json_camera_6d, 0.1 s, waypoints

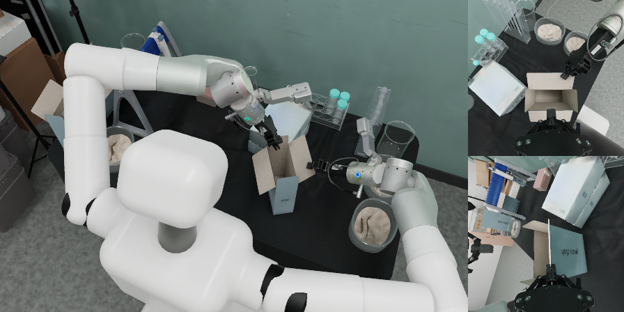R 216 28 1213, -66 -10 75, 69 31 65, 1. L 119 -43 1161, 49 42 76, 15 82 -55, 0. Camera 1255, 0 -55 -83
{"right": {"position": [0.216, 0.028, 1.213], "rotation": [0.295, -0.946, 0.134, 0.694, 0.309, 0.651], "gripper": 0.001}, "left": {"position": [0.119, -0.043, 1.161], "rotation": [0.857, -0.382, -0.347, 0.146, 0.825, -0.546], "gripper": 0.000}}

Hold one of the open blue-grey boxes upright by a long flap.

{"right": {"position": [0.216, 0.031, 1.214], "rotation": [0.289, -0.947, 0.140, 0.699, 0.308, 0.646], "gripper": 0.000}, "left": {"position": [0.117, -0.041, 1.161], "rotation": [0.855, -0.383, -0.350, 0.148, 0.826, -0.544], "gripper": 0.000}}
